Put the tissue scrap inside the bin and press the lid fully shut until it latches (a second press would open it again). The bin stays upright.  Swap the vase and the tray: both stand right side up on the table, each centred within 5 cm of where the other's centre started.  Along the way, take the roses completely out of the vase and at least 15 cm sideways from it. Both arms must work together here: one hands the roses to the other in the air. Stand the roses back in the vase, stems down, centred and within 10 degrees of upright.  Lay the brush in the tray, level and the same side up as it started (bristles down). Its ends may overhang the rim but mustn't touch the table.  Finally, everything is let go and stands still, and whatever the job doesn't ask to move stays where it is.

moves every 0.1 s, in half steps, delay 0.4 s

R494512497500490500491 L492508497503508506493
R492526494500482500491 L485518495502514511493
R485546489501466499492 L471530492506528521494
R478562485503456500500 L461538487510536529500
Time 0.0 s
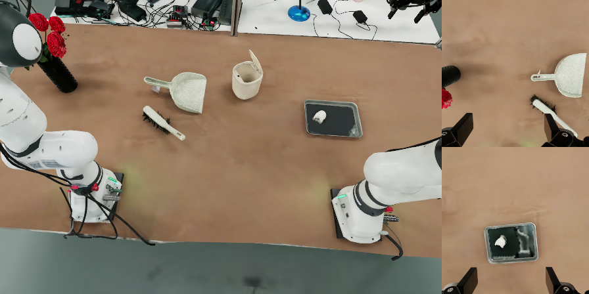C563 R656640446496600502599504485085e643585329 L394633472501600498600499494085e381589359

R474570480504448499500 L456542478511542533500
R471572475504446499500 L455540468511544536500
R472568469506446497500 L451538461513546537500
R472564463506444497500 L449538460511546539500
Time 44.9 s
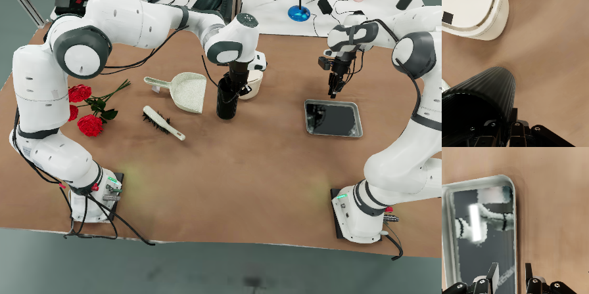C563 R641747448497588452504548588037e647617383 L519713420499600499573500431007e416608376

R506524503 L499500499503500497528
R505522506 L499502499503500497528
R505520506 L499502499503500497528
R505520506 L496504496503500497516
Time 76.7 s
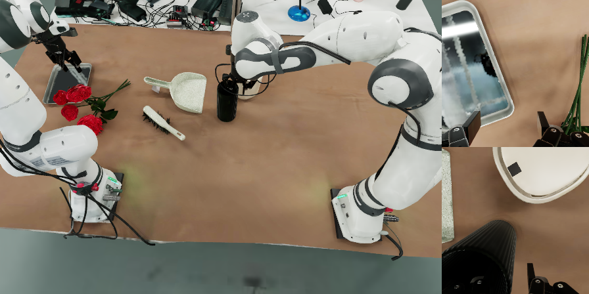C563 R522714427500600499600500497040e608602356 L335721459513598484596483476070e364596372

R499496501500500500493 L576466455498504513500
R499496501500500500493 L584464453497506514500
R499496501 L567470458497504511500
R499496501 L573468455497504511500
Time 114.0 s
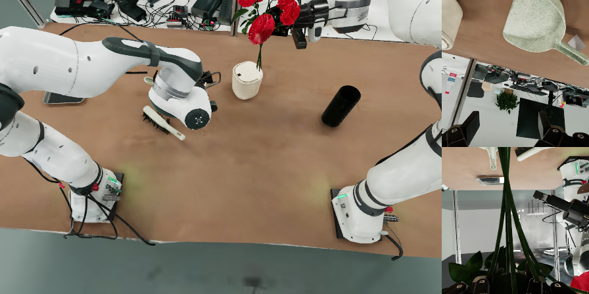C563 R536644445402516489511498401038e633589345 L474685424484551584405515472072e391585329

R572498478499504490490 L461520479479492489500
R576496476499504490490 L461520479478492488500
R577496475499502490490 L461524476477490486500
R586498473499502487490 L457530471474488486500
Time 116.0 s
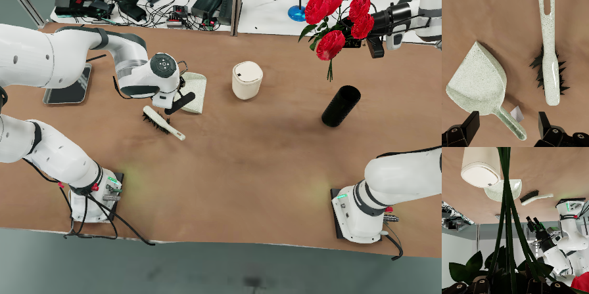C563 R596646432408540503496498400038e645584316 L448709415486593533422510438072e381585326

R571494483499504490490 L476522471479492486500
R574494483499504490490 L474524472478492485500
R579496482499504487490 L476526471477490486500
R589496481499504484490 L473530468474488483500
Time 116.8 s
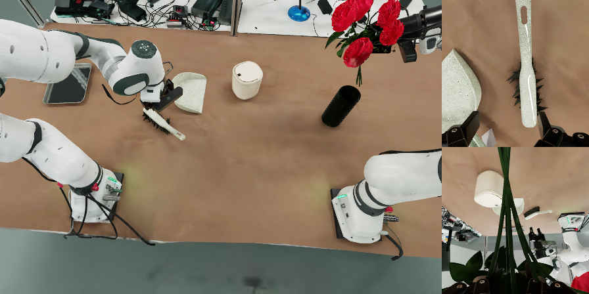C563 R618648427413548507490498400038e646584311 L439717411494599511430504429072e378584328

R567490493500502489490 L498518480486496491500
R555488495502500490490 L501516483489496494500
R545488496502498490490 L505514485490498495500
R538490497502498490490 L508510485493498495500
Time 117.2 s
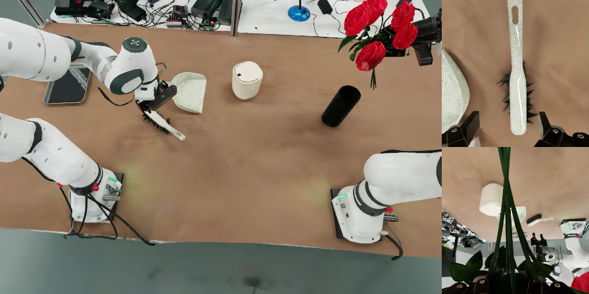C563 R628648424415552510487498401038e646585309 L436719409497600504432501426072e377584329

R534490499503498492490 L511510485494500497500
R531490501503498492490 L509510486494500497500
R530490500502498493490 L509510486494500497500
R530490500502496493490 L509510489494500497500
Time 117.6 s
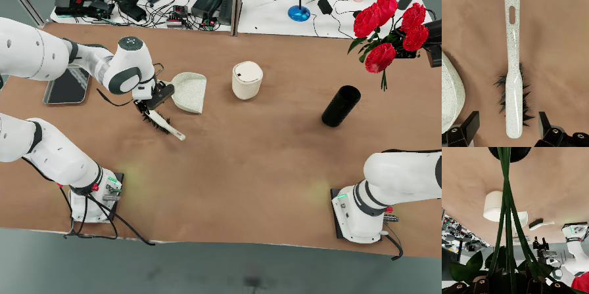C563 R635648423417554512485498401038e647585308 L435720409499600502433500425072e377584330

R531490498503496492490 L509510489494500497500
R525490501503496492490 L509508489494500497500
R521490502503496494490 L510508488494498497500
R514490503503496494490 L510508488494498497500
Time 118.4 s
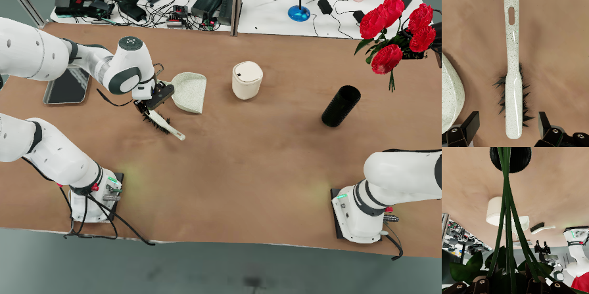C563 R640648422418556513483498401038e647585308 L435720409499600501433500426072e376584330

R513490505503496494490 L510508488
R513490505503496494490 L510508488
R511492503502496496490 L507508490
R506496503 L503508494
R503502503 L500506497
R501506504
R500506503
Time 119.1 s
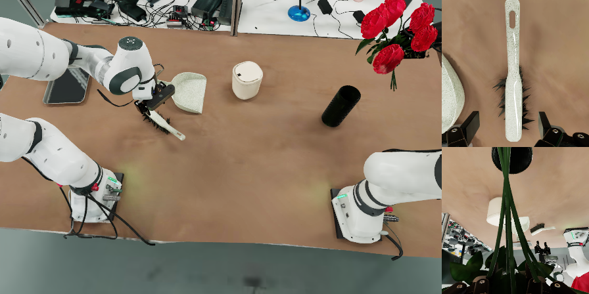C563 R641647422419557513484500401038e647585307 L436720408500600500434500425072e377584330

R498506504
R498506504
R500506506
R500506506
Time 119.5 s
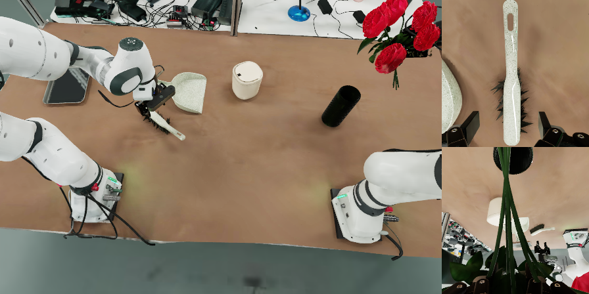C563 R641646422419557513484500401038e647585308 L436721407500600499434499425072e377584332

R500506506
R500506506
R497502506501498507490 L501526501
R493500507502498514490 L501552504500502500500
R488496508503498524490 L501580504
R485492514504500534490 L498600504
R485492519505502538490 L498604504499502501500
R484492521505504544490 L500598503
R479490522505504550490 L500590503
R478486520506504554490 L500570503
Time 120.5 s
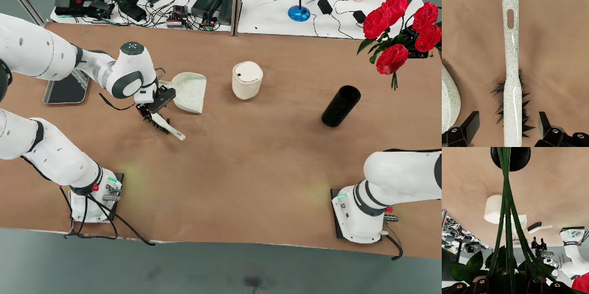C563 R640645420416553511487500401038e647585309 L436728407501600499433500426072e382585337

R479486522508504556490 L501556504
R479486522508504556490 L503532506
R481486523506504554490 L504514507
R482488522505506547490 L504504507
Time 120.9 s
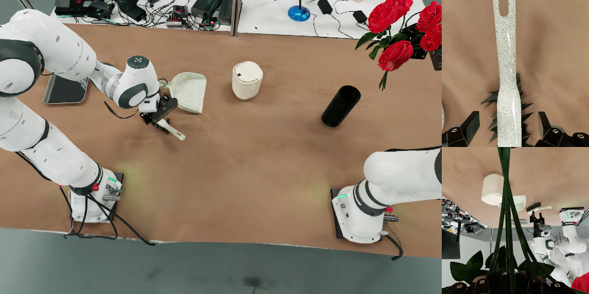C563 R638643421407534512487500401038e649584313 L435742407500600499433499426072e390587347

R486492521505506538490 L504498507
R491494519503506527490 L503498506
R494496517502506517490 L501498504
R496494517501506513490 L501498504
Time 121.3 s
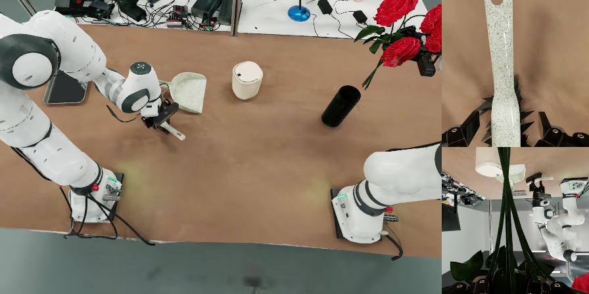C563 R635640422401511512488500401038e651585319 L435747407500600498433498426072e394588352

R498494515501506510490 L501498504
R498522515501506510490 L501498504501500499460
R498552515500506508490 L501498504501500499460
R498582515500506508490 L500498503501500499460
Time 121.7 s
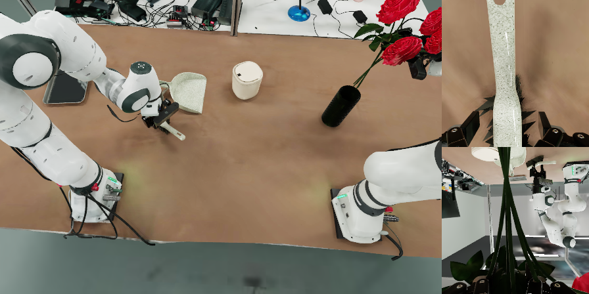C563 R634640422401503512488500401038e652585323 L436746407500600498433499426072e394589352

R496602517500506508490 L500500503501500499460
R496602517498504507490 L500500503501500499462
R498604515497504506490 L500500503501500499465
R499604514498504504490 L500500503501500499465
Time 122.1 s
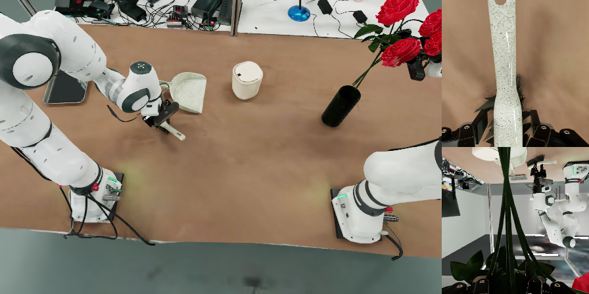C563 R634646422401502513487501401037e653585327 L436746407500600498433499426037e394589352

R498594513 L499500501501500499465
R498598510 L499480501
R498602510 L497460500
R497596508 L496446498
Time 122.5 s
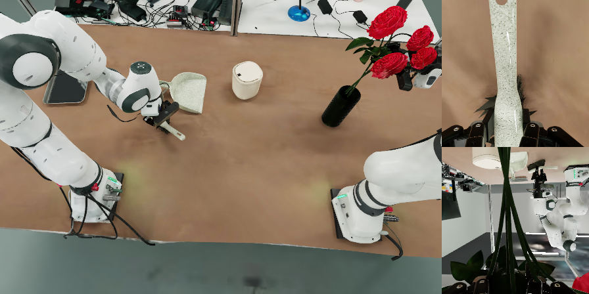C563 R634658423401500513487501401037e654587334 L436746408500600499433499426035e394589352

R497600508 L479430506500490500490
R498604510 L458418514500480500490
R498596510 L450418516500476500490
R498592513 L431434523500466500490
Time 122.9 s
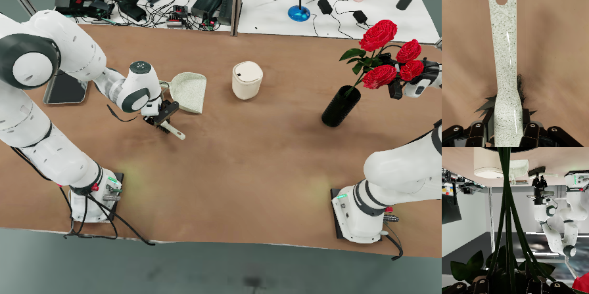C563 R634670423401499513487501401037e656590344 L436745409501600499433500426035e393588351

R498586515 L420454525500458500490
R499566517 L430470515499464501490
R501560518 L424482518499462501490
R502554517 L423484519499458501490
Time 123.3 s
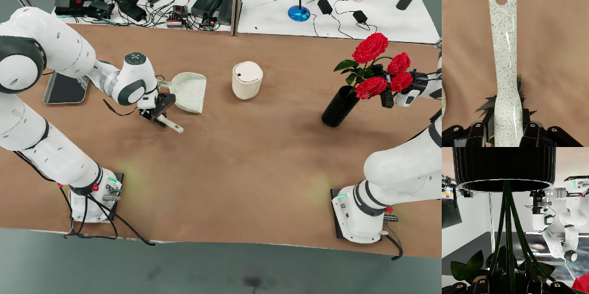C563 R634683422401499513487501401037e658594353 L431737413501600499439500420035e388586347

R502544517 L434484514500462503490
R501534516 L427482518500460503490
R501524516499506501490 L424482524500458503490
R499516517499506501490 L434482520500464503490
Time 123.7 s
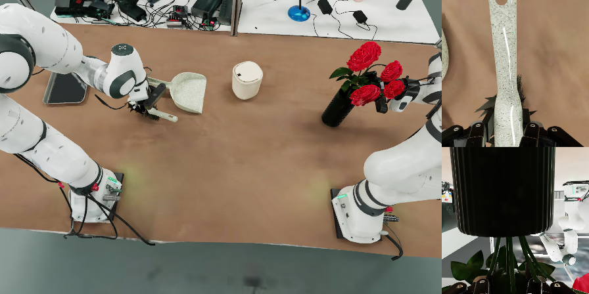C563 R633691422401499512488501401037e659598359 L420736419502600499455500411035e384586345

R498512515499506501490 L428482525500462503490
R498512515499506501490 L425482531500460503490
R499512514499506501490 L435482527498466504490
R499512514499506501490 L429484530498462504490
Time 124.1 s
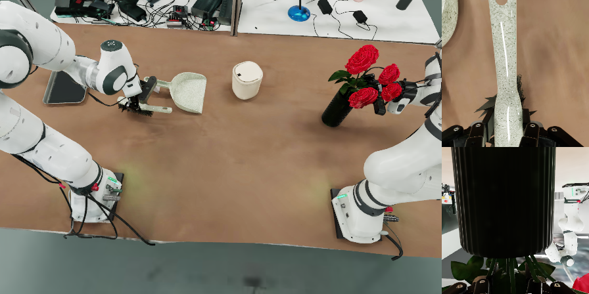C563 R634694422401499512488501401037e660599361 L410736423502600500473500404035e382586346

R499512514499506501490 L425486534498458504490
R499512514499506501490 L437490528498464504490
R498512515499506501490 L429494532497462506490
R499512514499506501490 L423496538496460504490
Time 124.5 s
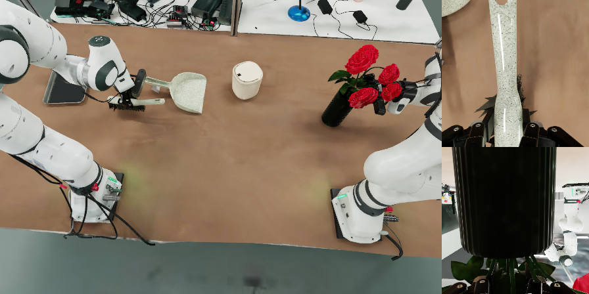C563 R634694422401499512488501401037e660599361 L400735427503600501490501400035e380586346

R498510510 L435498533494466505490
R500508508 L429500538494462505490
R500506508 L428502539496458504490
R500506508 L439502534496464504490
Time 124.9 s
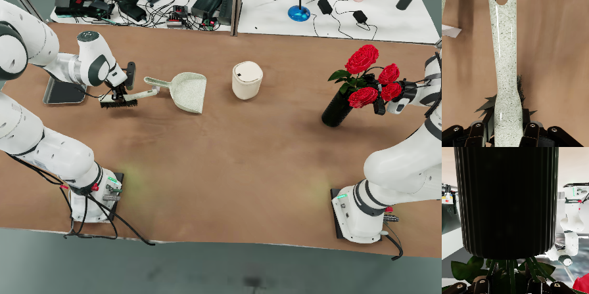C563 R634694423401499513487500401037e660599362 L390733432503600502509502400035e379586347

R500506508 L432502535494462503490
R500506508 L429500538494458503490
R500506508 L441498533496462501490
R500506508 L435498535496460501490
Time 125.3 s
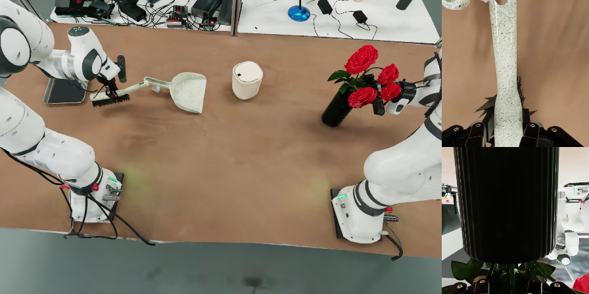C563 R634694423401499513487500401037e660600362 L379733439502600502528502404035e378587352

R498504507 L430500540494456500490
R498504504 L442500532494462500490
L433500537494460500490
L430500540494456500490
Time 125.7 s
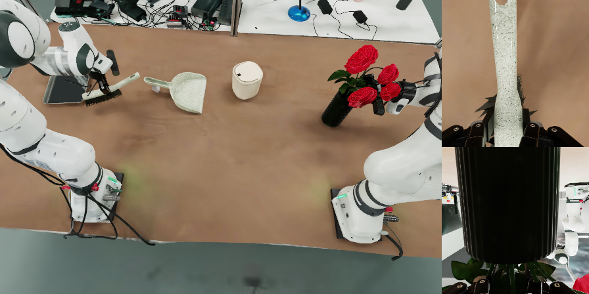C563 R634695424401499514486500401037e660600362 L370733443501600503543502410035e377588355

L442500534494462500490
L435500538494460500490
L430500540494456500490
L442500534494462500490
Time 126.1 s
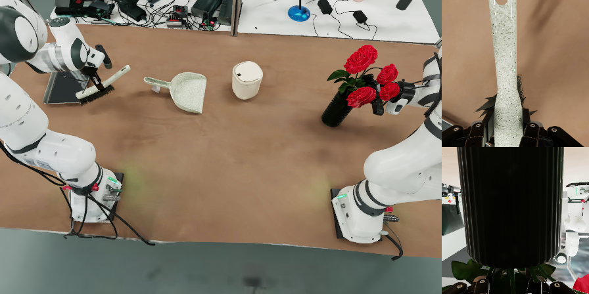C563 R633695424401499514486500401037e660600363 L360733448502600503559501419035e377589360

L435500538494460500490
L429500541494456500490
L442500534494462500490
L435500538494460500490
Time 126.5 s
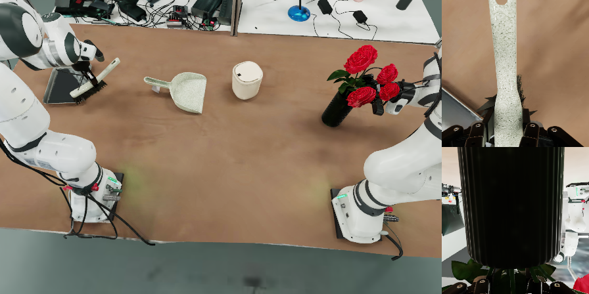C563 R633695424401499514486500401037e660600363 L350733454502600503573501431035e376591365

L429502541494456500490
L440500536494462500490
L433500540494460500490
L429500541494456500490
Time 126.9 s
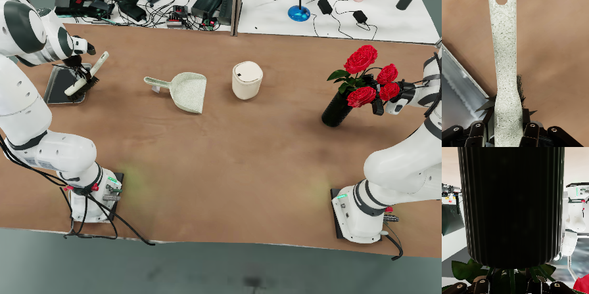C563 R633695424401499515485500401037e660600363 L340733459501600503584501445035e374594370

L440500536494462500490
L433500540494460500490
L432500541496458498490
L440500536496462498490
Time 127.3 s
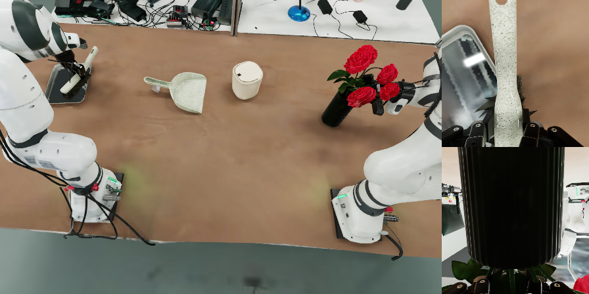C563 R633695424401499515485500401037e660600363 L330733464501600503592501462035e373597376

L441500533496464498490
L448500529494468500490
L455500528494470500490
L462498524496472498490
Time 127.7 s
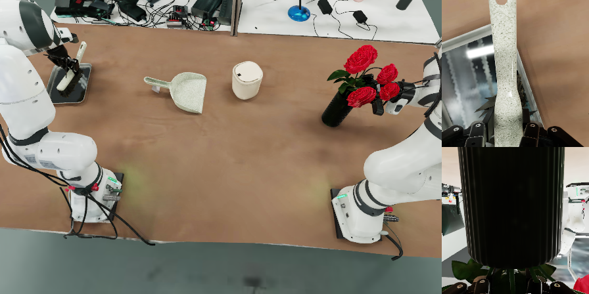C563 R633695424401499515485500401037e660600363 L320733469500600503598500479035e371601381

L469498520496476498490
L474498516496480498490
L477498510494482497490
L480496510494484497490
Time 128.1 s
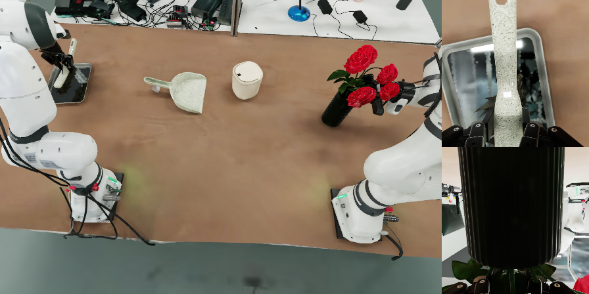C563 R633695424401499515485500401037e660600363 L313733473500600503600501491035e369605385

L478496509496484498490
L478496509496484498490
L484498506496484498490
L490498504496488498490
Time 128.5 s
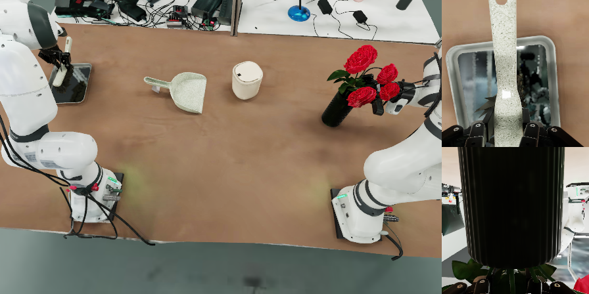C563 R633695424401499515485500401037e660600363 L310733475500600503600500498035e368607388

L493498501494490500490
L497496500494492500490
L497496497496492498490
L497494497496492498490
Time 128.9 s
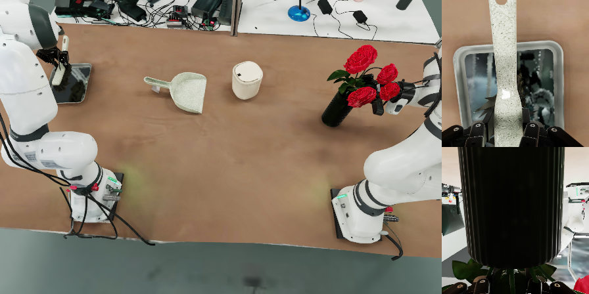C563 R633695424401499515485500401037e660600363 L307733477500600504600500502035e367609389

L497496497496492498490
L497496497496494498490
L497496497496494498490
L497496497496494498490
